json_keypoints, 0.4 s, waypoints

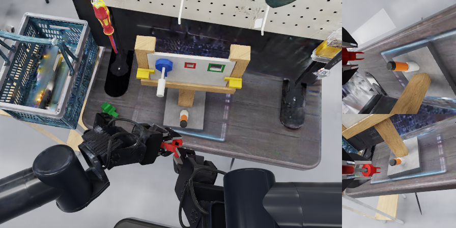R 356 48 217, 57 37 -73, -82 16 -55, 14. L 400 75 159, 37 -61 -70, 82 -15 55, 26. Camera 231 46 857, 32 7 -94, 21 -98 0
{"right": {"points": [288.2, 3.0, 304.9, 370.1, 45.2, 226.2, 342.3, 50.6, 207.5]}, "left": {"points": [356.4, 148.5, 243.3, 419.0, 72.0, 171.5, 381.4, 78.7, 146.2]}}

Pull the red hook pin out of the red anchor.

{"right": {"points": [279.8, -38.0, 312.5, 357.5, 5.4, 231.4, 340.7, 10.4, 220.6]}, "left": {"points": [356.7, 148.9, 243.1, 414.0, 73.1, 167.9, 386.6, 78.0, 149.6]}}
